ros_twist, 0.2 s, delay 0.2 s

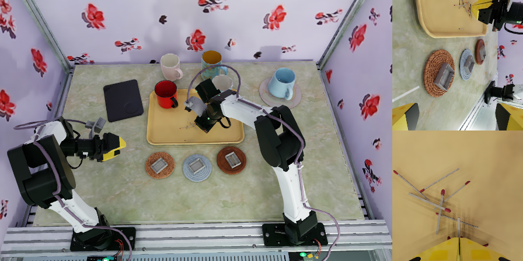R 415 -21 26, 23 29 -93, 79 -61 1, 1. L 269 262 117, 19 -86 -47, -6 -49 87, 68. Camera -158 16 955, 51 -1 -86, -2 -100 0

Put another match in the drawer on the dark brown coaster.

right_twist: {linear: {x: -0.052, y: -0.041, z: 0.019}, angular: {x: 0.11, y: -0.09, z: -0.17}}
right_gripper: {position: 0.000}
left_twist: {linear: {x: 0.000, y: 0.000, z: 0.000}, angular: {x: 0.00, y: 0.00, z: 0.00}}
left_gripper: {position: 0.068}
